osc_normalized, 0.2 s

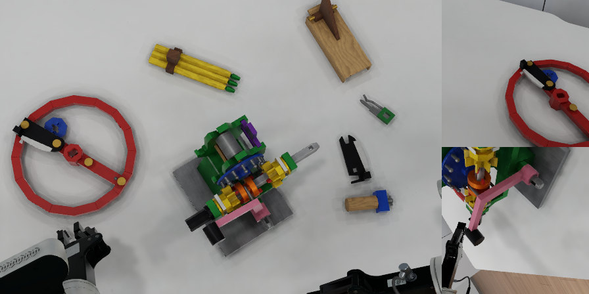R 182 -62 130, -7 86 -50, -46 -47 -75, 30. L 303 241 86, 65 16 -75, 35 -93 11, 15. Camera 165 64 935, 27 -3 -96, -11 -99 0

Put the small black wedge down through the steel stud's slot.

[0.000, 0.000, 0.000, 0.000, 0.000, 0.000, -0.01, -0.023, 0.097, -0.081, 0.150, 0.059, 0.148, 0.51]
